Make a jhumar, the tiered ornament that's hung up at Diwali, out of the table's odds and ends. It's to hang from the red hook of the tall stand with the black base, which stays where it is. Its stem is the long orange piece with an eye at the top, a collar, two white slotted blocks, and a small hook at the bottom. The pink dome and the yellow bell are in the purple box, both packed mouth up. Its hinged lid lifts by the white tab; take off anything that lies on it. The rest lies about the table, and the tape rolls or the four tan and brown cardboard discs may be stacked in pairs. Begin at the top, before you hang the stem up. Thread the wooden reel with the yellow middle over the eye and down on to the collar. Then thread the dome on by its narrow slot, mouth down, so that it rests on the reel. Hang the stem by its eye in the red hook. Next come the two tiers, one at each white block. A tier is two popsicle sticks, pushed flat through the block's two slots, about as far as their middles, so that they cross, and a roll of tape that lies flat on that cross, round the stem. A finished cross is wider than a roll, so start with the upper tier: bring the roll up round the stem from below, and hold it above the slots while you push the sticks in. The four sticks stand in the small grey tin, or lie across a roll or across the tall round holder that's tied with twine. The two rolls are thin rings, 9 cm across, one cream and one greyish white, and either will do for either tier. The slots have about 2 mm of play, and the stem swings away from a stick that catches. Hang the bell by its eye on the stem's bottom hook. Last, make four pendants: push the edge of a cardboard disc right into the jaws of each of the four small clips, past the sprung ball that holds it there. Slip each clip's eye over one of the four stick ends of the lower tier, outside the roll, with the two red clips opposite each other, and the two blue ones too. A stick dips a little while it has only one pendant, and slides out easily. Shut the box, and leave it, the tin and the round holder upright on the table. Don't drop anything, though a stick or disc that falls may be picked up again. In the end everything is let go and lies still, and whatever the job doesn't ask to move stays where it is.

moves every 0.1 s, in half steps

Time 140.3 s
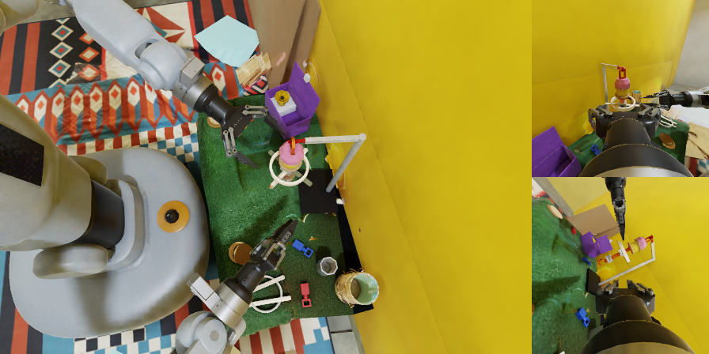C569 R515668289565510575542413475024e428609168 L505651323578531445442501418099e378622423

R455542454514536551500 L475488516
R457542452516538551500e459490481 L487492506
R459540453514538549500e462492484 L496496501
R461536453514538549500
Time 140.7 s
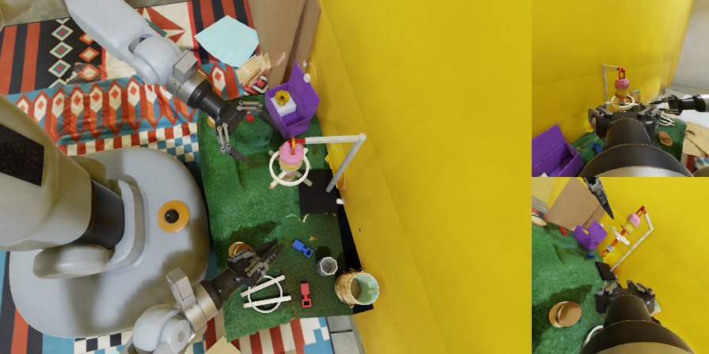C569 R507678278577531556561437452024e421607164 L503650325578531445442501419100e375619425

R464534451514540549500
R465532454514540549500
R465534456514538549500
R467532452514538547500
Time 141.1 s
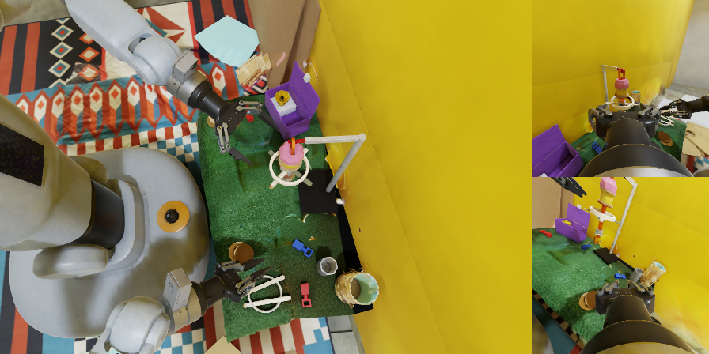C569 R500688266574556537561467428024e418603162 L502650325578531445442501419100e375619425

R470532450514538547500
R472530451512540547500
R476528449512540547500
R484518463510530534500
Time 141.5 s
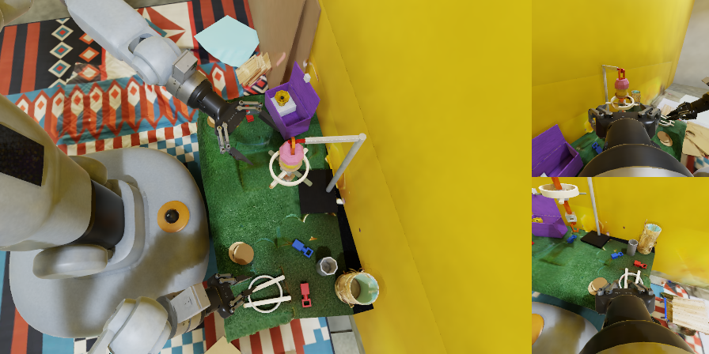C569 R492696256558577525544495410024e417600161 L502650325578531445442501419100e375619425

R495512469506522523500e490498496
R499508484502512512500e492504499
R506500491
hold
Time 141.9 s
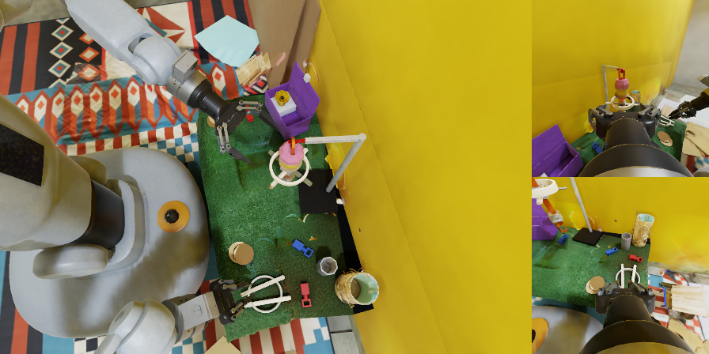C569 R491697253554581522537500407024e416601161 L502650325578531445442501419100e375619425

hold
R513518504
R525530508
R521526508
R517522505
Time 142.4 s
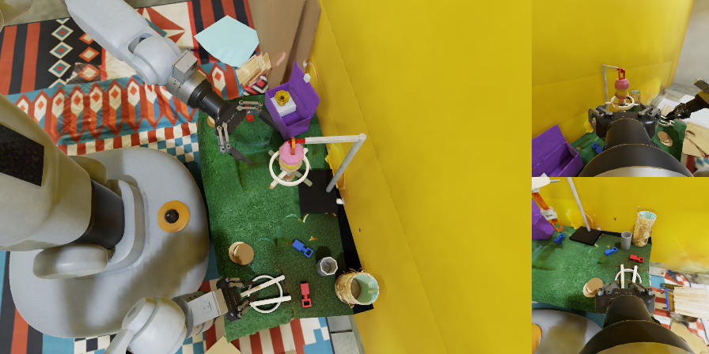C569 R495701254554581521537500407024e418605163 L502650325578531445442501419100e375619425

R515522507
R513520504
R512516504
R508510503
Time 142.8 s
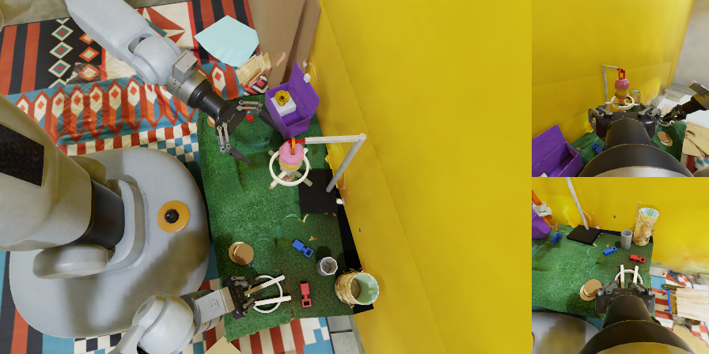C569 R497705255554581521537500407024e419608164 L502650325578531445442501419100e375619425

R504510503
R502512502
R500512500
R500512502
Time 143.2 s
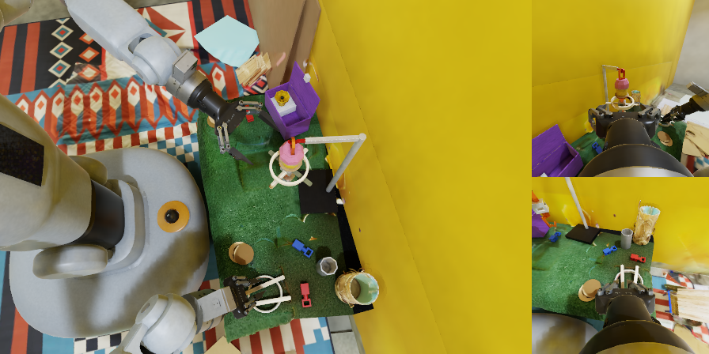C569 R498706255554581521537500407024e420609165 L502650325578531445442501419100e375619425

R500514502
R500512502
R498506500
hold
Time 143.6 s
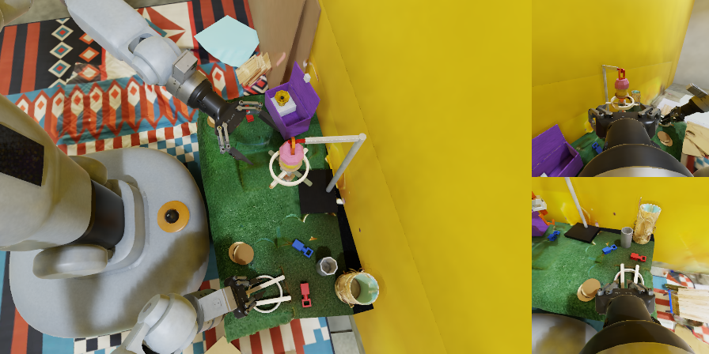C569 R498708255554581521537500407024e420610165 L502650325578531445442501419100e375619425

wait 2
R500502502500500500495
R500502502500500500495
R500502500500500500494
R500500498500500500494
